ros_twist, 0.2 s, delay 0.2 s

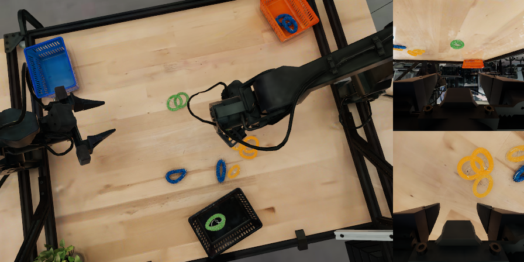R -29 -141 59, 0 0 -100, -50 87 0, 61. L 40 206 119, 19 -87 -46, 98 22 0, 68. Camera -130 9 714, 15 -2 -99, -20 -98 -1

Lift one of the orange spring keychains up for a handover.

right_twist: {linear: {x: -0.049, y: 0.039, z: -0.011}, angular: {x: 0.00, y: -0.01, z: -0.10}}
right_gripper: {position: 0.062}
left_twist: {linear: {x: 0.003, y: 0.002, z: -0.001}, angular: {x: 0.00, y: -0.01, z: -0.02}}
left_gripper: {position: 0.069}
